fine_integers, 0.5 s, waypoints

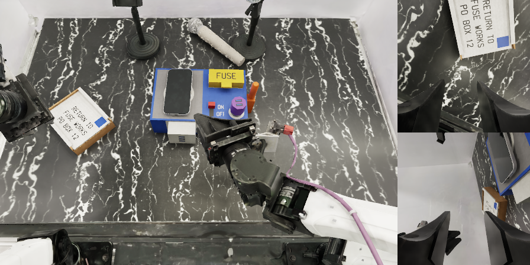R 261 -10 195, 92 33 -20, -18 -10 -98, 44. L 265 348 192, 46 23 -86, 54 -84 7, 41. Camera -2 1 717, 42 0 -91, 0 -100 0
26128,-965,19484,-15410,10535,-8982,4418,26470,34806,19152,-28163,-8655,-8125,4067

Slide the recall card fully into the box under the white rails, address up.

26113,-999,19443,-15376,10482,-8962,4444,25940,34666,19326,-28214,-8551,-8089,3988
